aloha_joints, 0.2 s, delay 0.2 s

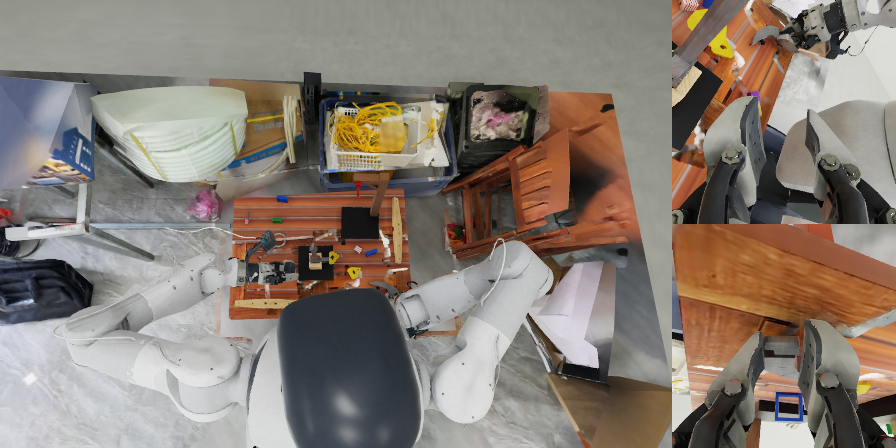R joints 4 -55 -73 -126 -141 -41 16, 227 -198 17, 23 10 -97, -43 90 -1, 23. L joints 52 -18 -5 -109 -1 -39 -10, 268 130 204, 8 -94 -33, -62 -31 72, 28. Camera 73 3 1325, 30 1 -95, 4 -100 0
[0.904, -0.306, -0.082, -1.894, -0.015, -0.686, -0.183, 0.22, 0.070, -0.956, -1.270, -2.193, -2.469, -0.713, 0.274, 0.19]

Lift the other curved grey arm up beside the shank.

[1.037, -0.349, -0.203, -1.820, 0.390, -0.820, 0.119, 0.21, 0.323, -1.004, -1.363, -2.214, -2.492, -0.385, 0.025, 0.06]
